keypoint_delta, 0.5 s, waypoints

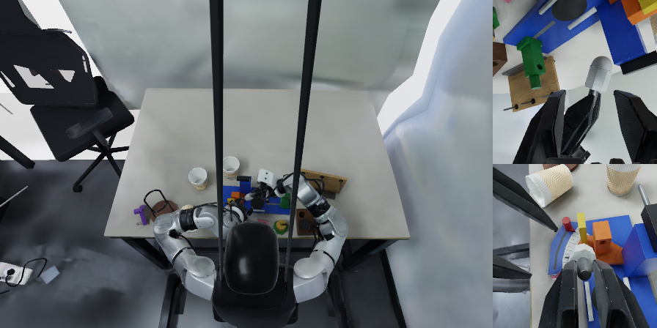R 15 908 419, -80 60 6, 15 10 98, 10. L -17 907 382, 38 63 68, -73 -24 64, 38. Camera 1061, -1 86 51, 100 2 0

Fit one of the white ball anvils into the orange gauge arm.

R500501499502500511499498492 L503506501501476512479500516
